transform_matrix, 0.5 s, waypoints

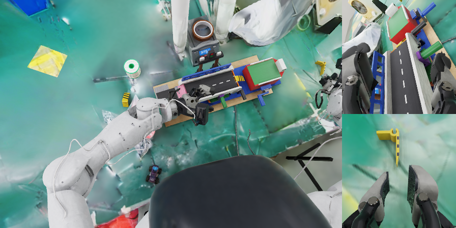R 400 -739 60, 67 -42 -61, -53 -85 0, 23. L 398 -183 194, 5 -97 -22, -71 12 -70, 70. Camera 193 25 1044, 21 -5 -98, -25 -97 0
right matrix: 0.518 -0.528 0.672 0.400 -0.323 -0.849 -0.418 -0.739 0.792 0.000 -0.611 0.060; gripper: 0.023
left matrix: -0.704 -0.708 0.050 0.398 -0.193 0.123 -0.974 -0.183 0.683 -0.695 -0.223 0.194; gripper: 0.070

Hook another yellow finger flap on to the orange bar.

right matrix: 0.513 -0.522 0.682 0.439 -0.320 -0.853 -0.412 -0.761 0.796 -0.007 -0.605 0.019
left matrix: -0.704 -0.709 0.050 0.398 -0.192 0.123 -0.974 -0.183 0.684 -0.695 -0.223 0.194
